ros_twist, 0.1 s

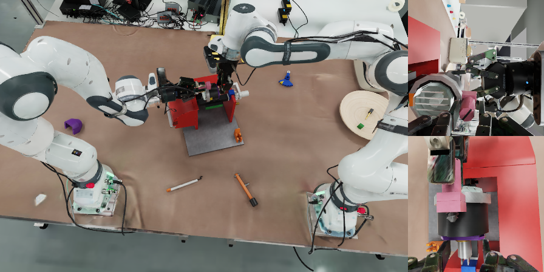R 385 2 245, -16 13 -98, 94 33 -11, 44. L 346 81 287, 29 -96 0, 6 2 100, 27. Camera -283 28 1110, 44 3 -90, 9 -100 1

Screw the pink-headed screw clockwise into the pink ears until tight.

right_twist: {linear: {x: 0.016, y: -0.036, z: 0.098}, angular: {x: 0.00, y: 0.00, z: 0.00}}
right_gripper: {position: 0.044}
left_twist: {linear: {x: 0.002, y: 0.003, z: 0.000}, angular: {x: 0.00, y: 0.00, z: 0.00}}
left_gripper: {position: 0.033}
